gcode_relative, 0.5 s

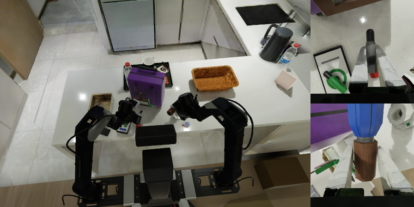R 389 -130 117, 58 34 -74, -58 -46 -67, 35. L 386 84 87, 52 -45 -72, -59 -80 8, 14. Camera -155 9 1018, 55 -3 -83, -9 -100 -2

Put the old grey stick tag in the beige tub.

T1 G91 G1 X0.0 Y57.1 Z-32.9 A-0.1 B0.1 C-0.1 S0.0
T2 G91 G1 X54.3 Y132.1 Z22.9 A-3.2 B4.8 C26.6 S0.0
